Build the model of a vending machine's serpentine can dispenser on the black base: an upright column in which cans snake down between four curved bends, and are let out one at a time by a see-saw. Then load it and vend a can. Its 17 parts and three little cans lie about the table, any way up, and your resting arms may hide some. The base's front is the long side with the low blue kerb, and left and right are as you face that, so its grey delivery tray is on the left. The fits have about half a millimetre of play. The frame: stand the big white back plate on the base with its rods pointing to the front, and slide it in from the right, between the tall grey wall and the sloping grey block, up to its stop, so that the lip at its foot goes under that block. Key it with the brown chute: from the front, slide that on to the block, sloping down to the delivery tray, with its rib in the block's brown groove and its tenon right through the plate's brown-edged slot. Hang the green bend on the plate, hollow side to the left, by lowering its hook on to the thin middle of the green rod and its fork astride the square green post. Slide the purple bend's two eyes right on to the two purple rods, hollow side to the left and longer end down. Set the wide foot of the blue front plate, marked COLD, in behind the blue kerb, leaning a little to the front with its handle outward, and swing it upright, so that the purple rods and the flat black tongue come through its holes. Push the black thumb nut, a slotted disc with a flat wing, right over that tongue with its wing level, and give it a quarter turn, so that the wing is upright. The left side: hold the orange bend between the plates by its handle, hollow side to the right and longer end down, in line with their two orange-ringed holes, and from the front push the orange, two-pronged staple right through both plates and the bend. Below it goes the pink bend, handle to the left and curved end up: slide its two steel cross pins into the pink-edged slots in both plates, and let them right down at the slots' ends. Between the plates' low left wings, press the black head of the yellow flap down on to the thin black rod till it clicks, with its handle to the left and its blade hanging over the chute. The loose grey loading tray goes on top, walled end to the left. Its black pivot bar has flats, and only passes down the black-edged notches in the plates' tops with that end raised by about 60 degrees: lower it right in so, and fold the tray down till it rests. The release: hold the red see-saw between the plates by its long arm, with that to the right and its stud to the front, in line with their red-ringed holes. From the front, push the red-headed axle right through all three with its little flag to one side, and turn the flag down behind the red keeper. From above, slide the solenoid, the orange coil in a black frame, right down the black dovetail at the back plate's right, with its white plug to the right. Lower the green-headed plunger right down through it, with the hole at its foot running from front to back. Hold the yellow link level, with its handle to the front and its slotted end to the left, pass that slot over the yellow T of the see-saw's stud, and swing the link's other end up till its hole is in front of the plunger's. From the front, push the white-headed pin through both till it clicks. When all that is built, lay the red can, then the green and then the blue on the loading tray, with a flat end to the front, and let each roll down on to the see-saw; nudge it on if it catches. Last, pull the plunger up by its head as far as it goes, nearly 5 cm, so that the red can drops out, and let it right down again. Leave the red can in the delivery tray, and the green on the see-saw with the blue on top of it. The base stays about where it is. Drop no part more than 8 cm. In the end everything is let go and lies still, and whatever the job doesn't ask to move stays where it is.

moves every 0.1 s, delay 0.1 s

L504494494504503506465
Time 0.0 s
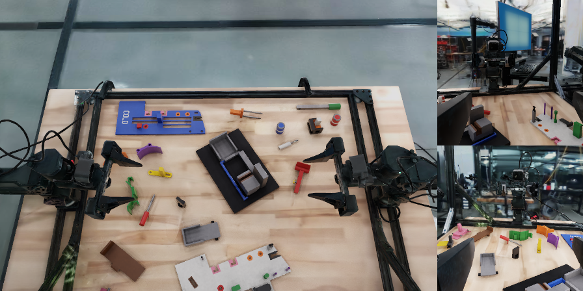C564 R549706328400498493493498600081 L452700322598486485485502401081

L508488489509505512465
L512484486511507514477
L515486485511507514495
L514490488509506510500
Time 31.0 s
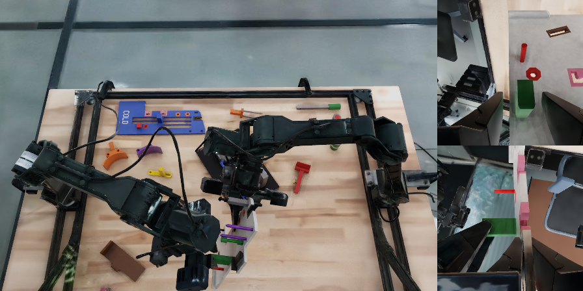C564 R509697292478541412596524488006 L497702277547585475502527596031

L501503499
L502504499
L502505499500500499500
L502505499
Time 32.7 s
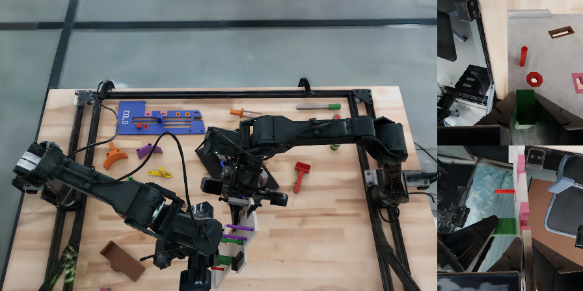C564 R509697292478541411596525488007 L498704276548584475502527596012

R500500500500500500512
hold
hold
hold
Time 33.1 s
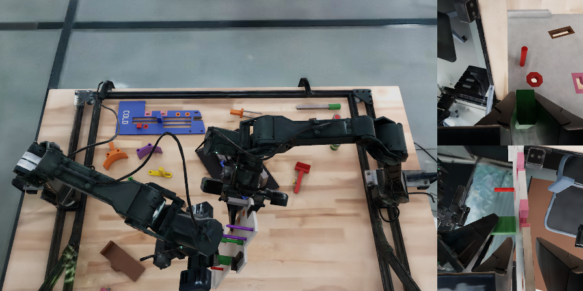C564 R509697292478541411596525488019 L498705276547585476502527596012

hold
R501497505
R503495510
R503494511
R504496511
R504495512
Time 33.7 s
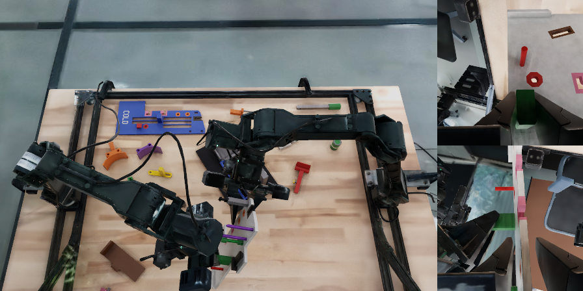C564 R510695295478541411596525488019 L498705276547585476502527596012

R504494513
R504494513501500500500
R503495508
R507499505504501500500
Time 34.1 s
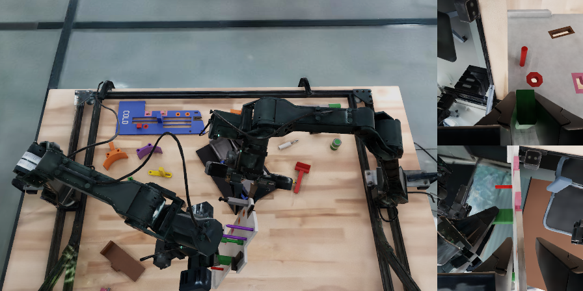C564 R512692300478541412596525488019 L498705276547585476502527596012

R512500504507501501500
R514500505508501501500
R514500505508502501500
R510501503506501501500
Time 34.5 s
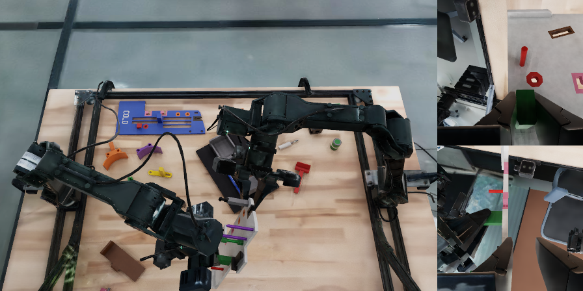C564 R516692302477549416596527489019 L498705276547585476502527596012

R510501503506501502500
R512502504507502502500
R514502504509502502500
R514503504509502501500
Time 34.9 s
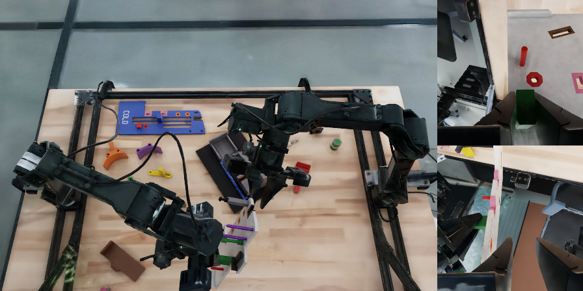C564 R521692303474556422595531490019 L498705276547585476502527596012

R510502503506501501500
R510502503505502501500
R511503504506502502500
R513504506508502502500
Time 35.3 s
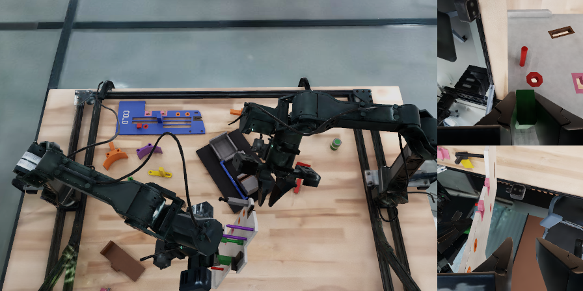C564 R526693305471563428594533491019 L498705276547585476502527596012

R514504506508502502500
R511503504506502501500
R510503504506502501500
R511503505507502501500
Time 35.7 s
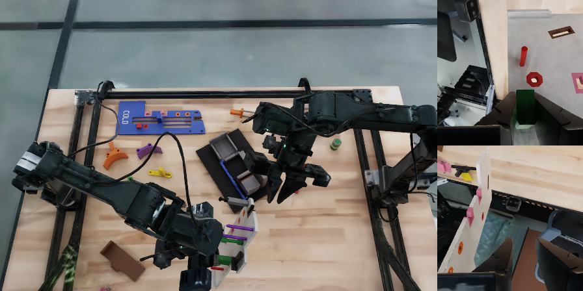C564 R531695306468569435593536492019 L498705276547585476502527596012

R513504507508503502500
R513505507507503502500
R510504505506502501500
R510504506506502501500
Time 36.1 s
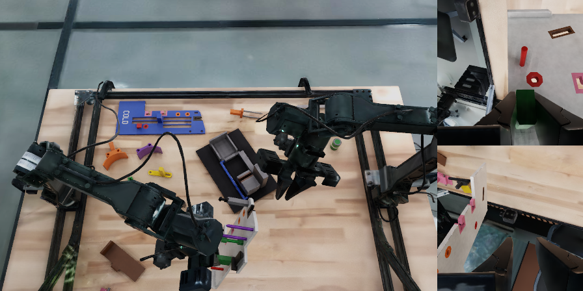C564 R535696309464574443592539493019 L498705276547585476502527596012

R511504506507503502500
R512505507507503502500
R512505508507503502500
R511504507506502502500
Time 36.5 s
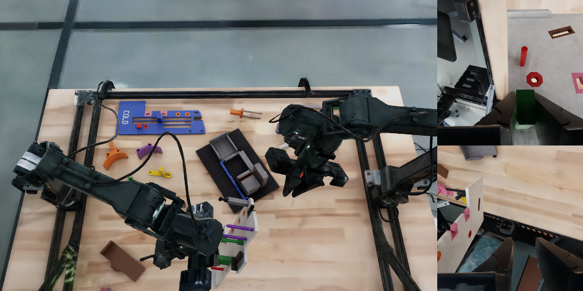C564 R540698311460578452590542493019 L498705276547585476502527596012

R509504506505502502500 L504501505501498499490
R508504506505503502500 L509503509502496498490
R509505506505503501500 L511504511503496498490
R509504507505503501500 L511504511503496499490
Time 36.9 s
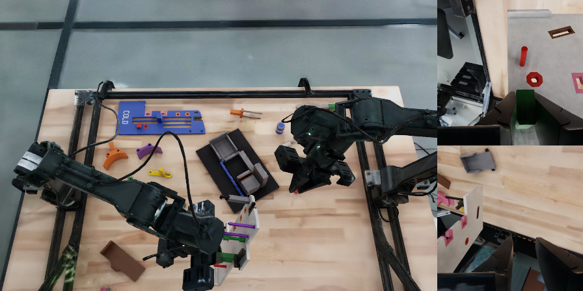C564 R544700314456580459589545494019 L500705278549584478500525597012

R509504506505502501500 L510504510503495499490
R509504507505502502500 L511503510502495499490
R506503504504502501500 L508503508502496499490
R506503504504502501500 L508502508502497499490
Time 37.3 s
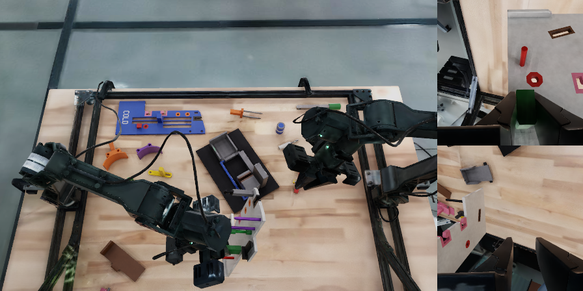C564 R547701316454582466588547494019 L505707283552584485494521598012

R506504506504502501500 L508503509502496499490
R507504507504502502500 L510503511503495498490
R507504506504503502500 L510503512503495498490
R507504506505502502500 L510503512503495499490
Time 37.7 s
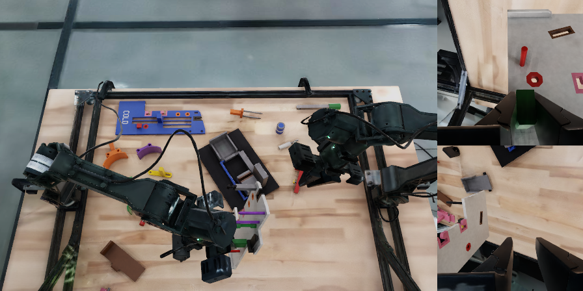C564 R550702318451582472587549494019 L508708286554584490490518598012

R507504506505502501500 L509504511503495499490
R508505506504502501500 L510503511503495499490
R505503504502502501500 L506503507502497499490
R505503504503502501500 L506502508502497499490
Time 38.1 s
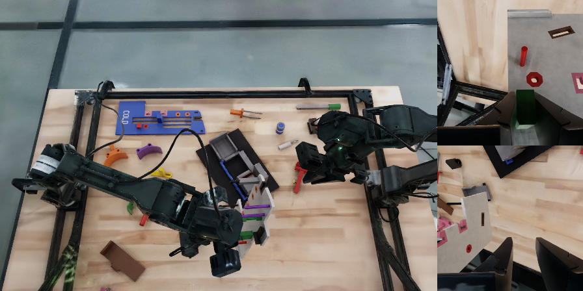C564 R552704321449583478586552495019 L512709291556583497484514598012

R506504506504503501500 L507503511502496499490
R507505507505503501500 L509503512502495499490
R507505507504503502500 L509504513503495499490
R507504507504502502500 L508503512503495498490
